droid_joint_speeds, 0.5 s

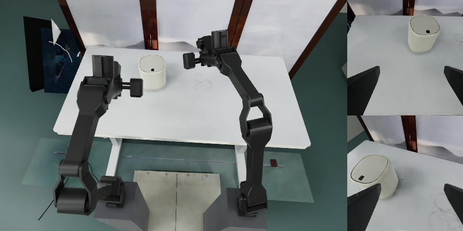R joints 17 124 118 -29 -18 0, 567 -23 222, 66 52 -55, 51 -84 -18, 86. L joints -1 69 73 -45 0 -1, 345 247 270, 76 -1 -66, 0 -100 2, 86. Camera -161 36 864, 54 2 -84, 6 -100 2

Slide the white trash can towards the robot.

[0.13, 0.43, 0.36, 0.09, -0.14, -0.01, 0.00, 0.00, 0.00, 0.00, 0.00, 0.00, 0.00, 0.00]
